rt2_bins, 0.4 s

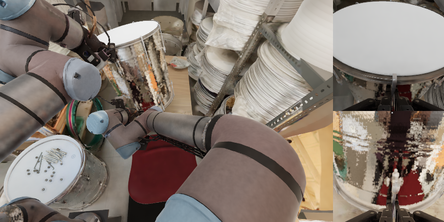R 504 94 139, 61 -34 -72, -14 -94 33, 6. L 562 164 433, 53 -33 -78, -14 -94 30, 6. Camera 68 -1 771, 57 -7 -82, -7 -100 4

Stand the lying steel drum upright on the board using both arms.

0 122 133 116 138 119 118 255 114 118 119 139 120 118 255
